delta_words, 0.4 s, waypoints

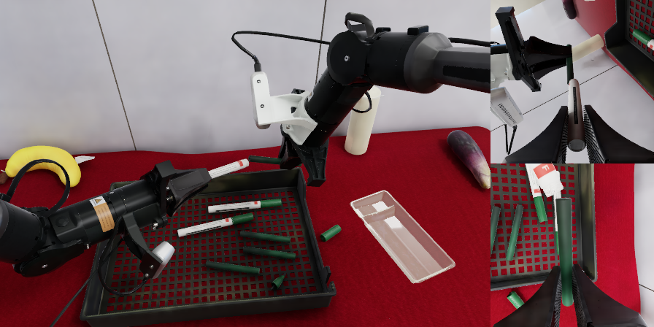R 56 420 451, -33 92 22, -8 -26 96, 8. L -77 399 387, 79 15 59, -36 90 26, 13. Camera 570, -2 69 73, 100 3 0

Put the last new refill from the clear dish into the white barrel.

R left 12 down 3 near 8 tipnear 1 close 8 L right 0 tipaway 0 close 13
